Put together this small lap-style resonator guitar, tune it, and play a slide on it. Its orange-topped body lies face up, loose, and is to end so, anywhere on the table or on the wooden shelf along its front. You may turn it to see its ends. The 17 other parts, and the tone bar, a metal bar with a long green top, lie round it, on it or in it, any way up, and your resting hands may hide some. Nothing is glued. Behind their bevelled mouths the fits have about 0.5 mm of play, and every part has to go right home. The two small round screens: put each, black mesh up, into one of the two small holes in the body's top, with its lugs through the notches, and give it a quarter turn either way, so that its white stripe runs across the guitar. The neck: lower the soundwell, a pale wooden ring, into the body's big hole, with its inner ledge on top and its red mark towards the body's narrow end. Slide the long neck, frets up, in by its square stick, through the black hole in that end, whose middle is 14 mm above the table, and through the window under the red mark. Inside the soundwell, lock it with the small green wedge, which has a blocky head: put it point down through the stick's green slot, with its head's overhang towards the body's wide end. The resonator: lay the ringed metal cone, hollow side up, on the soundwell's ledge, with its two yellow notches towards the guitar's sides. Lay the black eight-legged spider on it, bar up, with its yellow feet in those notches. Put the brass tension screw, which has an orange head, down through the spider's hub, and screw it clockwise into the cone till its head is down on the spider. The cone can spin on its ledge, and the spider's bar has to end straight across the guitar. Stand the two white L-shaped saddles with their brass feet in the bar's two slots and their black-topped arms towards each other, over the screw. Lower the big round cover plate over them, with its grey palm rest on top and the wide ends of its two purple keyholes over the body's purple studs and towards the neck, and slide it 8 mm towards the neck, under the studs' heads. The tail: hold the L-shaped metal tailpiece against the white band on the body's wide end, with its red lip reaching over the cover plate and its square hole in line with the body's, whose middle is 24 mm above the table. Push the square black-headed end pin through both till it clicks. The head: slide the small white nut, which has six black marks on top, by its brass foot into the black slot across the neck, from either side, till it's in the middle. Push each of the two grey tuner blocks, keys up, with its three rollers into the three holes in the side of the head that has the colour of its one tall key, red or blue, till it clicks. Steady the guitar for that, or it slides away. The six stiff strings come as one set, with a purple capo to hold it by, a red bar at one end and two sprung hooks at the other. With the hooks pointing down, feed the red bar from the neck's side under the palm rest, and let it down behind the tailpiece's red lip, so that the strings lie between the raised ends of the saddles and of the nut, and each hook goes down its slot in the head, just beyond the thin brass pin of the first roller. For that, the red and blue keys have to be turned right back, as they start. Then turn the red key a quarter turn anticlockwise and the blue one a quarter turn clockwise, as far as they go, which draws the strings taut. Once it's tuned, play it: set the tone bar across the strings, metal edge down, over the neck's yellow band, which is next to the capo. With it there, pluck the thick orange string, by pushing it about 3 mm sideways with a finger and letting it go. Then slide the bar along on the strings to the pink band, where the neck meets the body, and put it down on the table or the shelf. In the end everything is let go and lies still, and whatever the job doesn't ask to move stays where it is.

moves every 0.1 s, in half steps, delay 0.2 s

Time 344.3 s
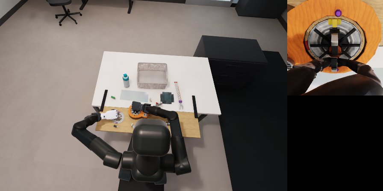C559 R493804395503596528401499514007e564741346 L447807376522595524597481487040e399738323

R502508498e496494500
R502508498
R502506498
R502506498
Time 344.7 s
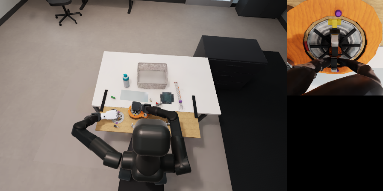C559 R493805395502596528401498514007e563740346 L447807376522595524597481487040e399738323

R502504498
R502504498
R502504498
R502504500
R502504500
R502504498
R502498500500500500525
R502494502500500498525
R502494504500500498514
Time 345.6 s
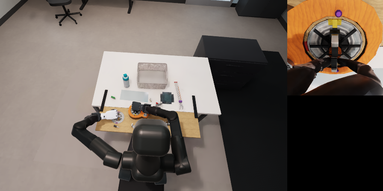C559 R493805395503596528401499514011e563740346 L447807376522595524597481487040e399738323

R498490504
R498492502
R498492502
R498492502
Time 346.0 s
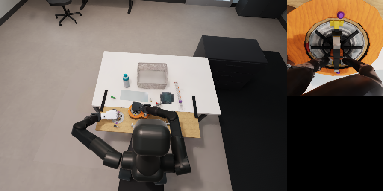C559 R493805395504596528401500514022e563740346 L447807376522595524597481487040e399738323

R498492504
R500494504
R498494502
R498496502
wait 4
R504476494498502504500
R509452489498502506500
R537454489493504517500
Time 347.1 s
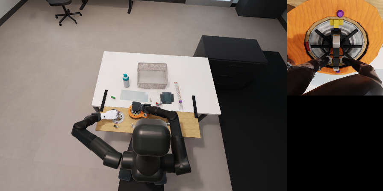C559 R493804394503596526401499514022e566739346 L447807376522595524597481487040e399738323

R566466493488508525500
R560486501491508517500
R566498499489510517500
R567492489486510525500
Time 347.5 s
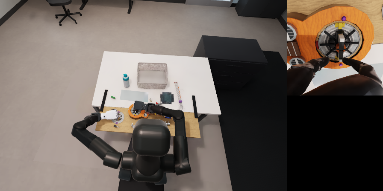C559 R501796393492597522402488517022e577736346 L447807376522595524597481487040e399738323

R556496492489510519500
R568498497491514517500
R571492488490514525500
R555498490491510519500
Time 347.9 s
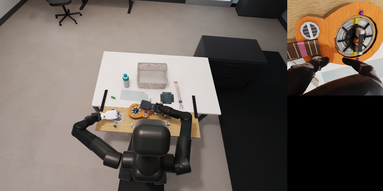C559 R510794390478596515406475523022e590738342 L447807376522595524597481487040e399738323

R568500497491516517500
R571492490490516523500
R559498489493512519500
R568500493493518517500
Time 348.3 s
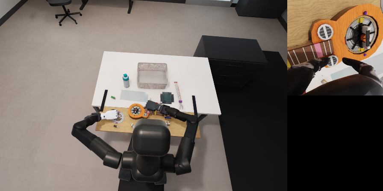C559 R520792387463592511413462531022e602741337 L447807376522595524597481487041e399738323

R571494486492520521500
R559498487495516516500
R567500491495520514500
R571494486495522518500
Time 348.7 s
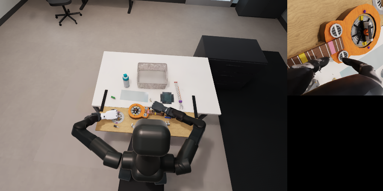C559 R531790386454588512422453542022e613743329 L447807376522595524597481487041e399738323

R559498489497518514500
R565500489495520512500
R571492484495524516500
R559496487497520512500
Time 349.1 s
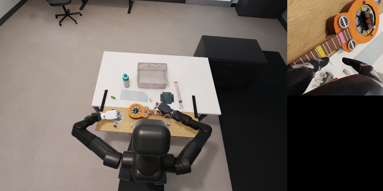C559 R542788384445582516434446552022e622745321 L447807376522595524597481487041e399738323

R565500487497522510500
R569494484497528512500
R557498485499522508500
R561500485499522508500
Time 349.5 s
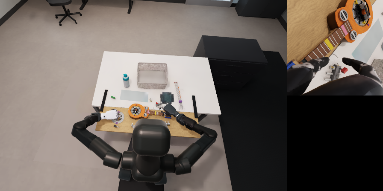C559 R553785382440576524449440562022e628745313 L447807376522595524597481487041e399738323

R569494484499528510500
R559498485498524506500
R559498483496524504500e524508448
R567492483498528506500e525508442
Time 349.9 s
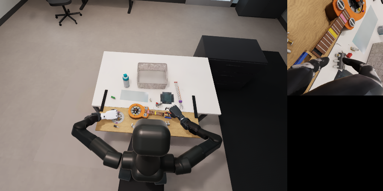C559 R565784379440573533463438569022e634745304 L447807376522595524597481487041e399738323

R555500482498524504500
R559504479496524502500
R565494481498530504500
R553496486500524500500
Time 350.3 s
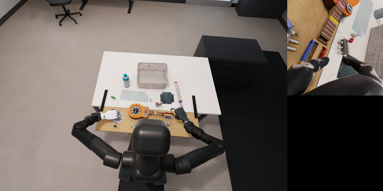C559 R574782377443570543478437574022e638745295 L447807376522595524597481487041e399738323

R553498484500522498500
R565492483500530500500
R553500484498526498500e468652396
R562516473494534504500e448660400
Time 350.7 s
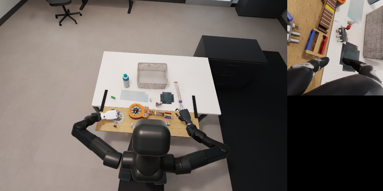C559 R585777376451570553487435575022e638751286 L447807376522595524597481487041e399738323

R566524469493534507500
R548518472495528508500
R525512484496514504500e464558471
R517504491498512504500
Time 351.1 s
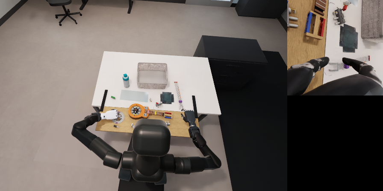C559 R596778373464572560502437577022e632771274 L447807376522595524597481487041e399738323

R521502492500512500500
R521500492500512498500
R520500494500510498500e475530492
R514500495500508500500
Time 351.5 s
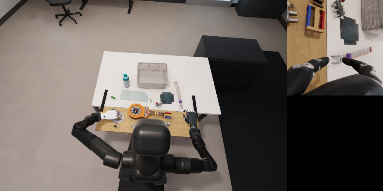C559 R600778372468572562507436577022e628777271 L447807376522595524597481487041e399738323

R513500493500508502500
R513500493500508500500e476528496
R518498495500510498500e470534496
R506502498500506502500
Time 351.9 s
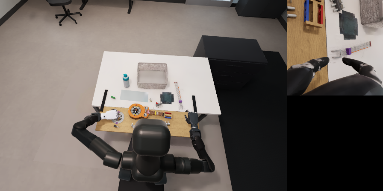C559 R604777371473572564511436576022e625781270 L447807376522595524597481487041e399738323

hold
hold
hold
hold
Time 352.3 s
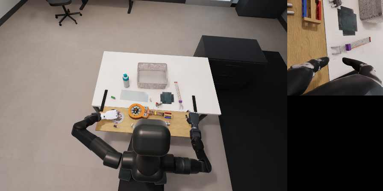C559 R604777371473571565513436576022e622784270 L447807376522595524597481487041e399738323

hold
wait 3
L500508502502500502500
L502514504
L502518504
